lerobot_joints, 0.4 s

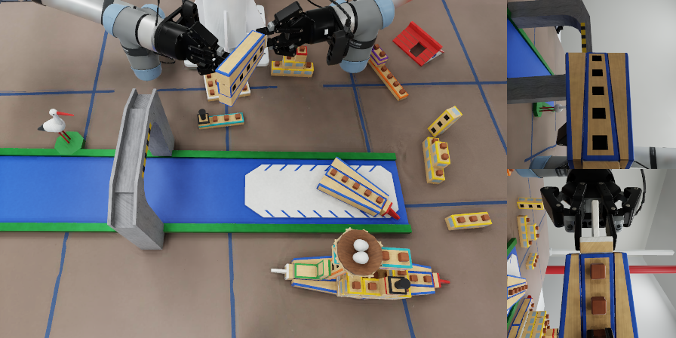R joints 7 -64 87 25 63 270, 327 3 242, 52 85 9, -8 -5 100, 14. L joints -10 -103 -95 -205 -82 -93, 261 80 240, 23 -97 -3, -6 -4 100, 31. Camera 845 -9 791, -42 7 -91, 8 100 5
{"right_j1.pos": 7.2, "right_j2.pos": -64.3, "right_j3.pos": 86.6, "right_j4.pos": 25.0, "right_j5.pos": 63.1, "right_j6.pos": 270.3, "right_grip.pos": 16, "left_j1.pos": -10.4, "left_j2.pos": -103.1, "left_j3.pos": -95.3, "left_j4.pos": -205.3, "left_j5.pos": -81.9, "left_j6.pos": -93.0, "left_grip.pos": 35}

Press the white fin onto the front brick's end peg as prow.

{"right_j1.pos": 7.1, "right_j2.pos": -64.2, "right_j3.pos": 86.6, "right_j4.pos": 25.1, "right_j5.pos": 63.2, "right_j6.pos": 270.2, "right_grip.pos": 0, "left_j1.pos": -10.5, "left_j2.pos": -103.3, "left_j3.pos": -95.0, "left_j4.pos": -205.5, "left_j5.pos": -82.1, "left_j6.pos": -93.2, "left_grip.pos": 59}
